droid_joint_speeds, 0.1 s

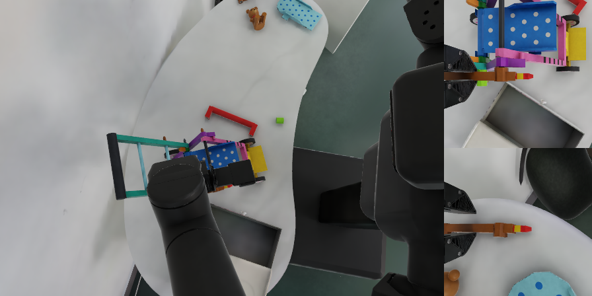R joints -45 -73 70 -49 142 -16 -44, 389 -683 27, 29 2 -96, -51 85 -14, 28. L joints 41 159 33 -111 27 -7 -47, 404 110 234, 1 0 -100, -43 90 0, 12. Camera 329 160 963, 5 -23 -97, -98 -21 0

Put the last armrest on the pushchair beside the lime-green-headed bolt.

[0.01, 0.03, 0.00, 0.03, -0.02, 0.01, 0.02, 0.77, 0.00, 0.00, 0.00, 0.00, 0.00, 0.00, 0.00, 1.00]
